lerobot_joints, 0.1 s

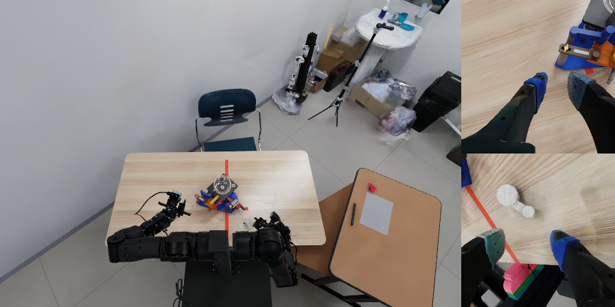R joints -26 23 9 96 69 -12 -59, 169 -161 55, 29 49 -82, -48 -67 -57, 41. L joints -15 -92 59 121 -75 13 -1, 268 217 207, 72 -27 -64, -36 -93 -1, 20. Camera -172 -30 1359, 53 0 -85, -1 -100 -1
{"right_j1.pos": -26.5, "right_j2.pos": 23.0, "right_j3.pos": 8.9, "right_j4.pos": 95.9, "right_j5.pos": 69.2, "right_j6.pos": -11.7, "right_j7.pos": -59.4, "right_grip.pos": 43, "left_j1.pos": -15.5, "left_j2.pos": -92.4, "left_j3.pos": 59.4, "left_j4.pos": 120.9, "left_j5.pos": -75.3, "left_j6.pos": 13.3, "left_j7.pos": -1.4, "left_grip.pos": 22}

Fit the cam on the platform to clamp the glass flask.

{"right_j1.pos": -23.4, "right_j2.pos": 21.6, "right_j3.pos": 6.6, "right_j4.pos": 92.0, "right_j5.pos": 67.3, "right_j6.pos": -10.5, "right_j7.pos": -58.4, "right_grip.pos": 30, "left_j1.pos": -15.5, "left_j2.pos": -92.4, "left_j3.pos": 59.4, "left_j4.pos": 120.9, "left_j5.pos": -75.3, "left_j6.pos": 13.3, "left_j7.pos": -1.4, "left_grip.pos": 22}
